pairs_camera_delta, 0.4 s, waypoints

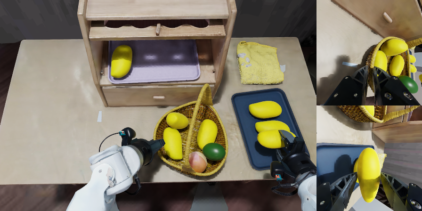R 384 107 781, -7 -51 86, -9 -85 -51, 51. L -8 130 809, 40 -9 91, 80 -45 -40, 11. Camera 870, 1 -41 -91

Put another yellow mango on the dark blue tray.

R: position x=+33 y=+20 z=+26 rotation rx=+6.9 ry=+4.0 rz=-6.2 grip=-15 | L: position x=+0 y=+0 z=+0 rotation rx=+0.0 ry=-0.1 rz=+0.0 grip=-11
